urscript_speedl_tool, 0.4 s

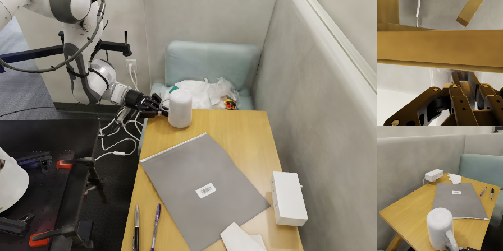R -86 680 752, 93 16 -34, 35 1 94, 18. Camera 713, 0 71 71, 100 0 0

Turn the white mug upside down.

speedl(in_tool([0.002, 0.000, -0.005, 0.00, 0.00, 0.01]), a=5)
rq_move(164)
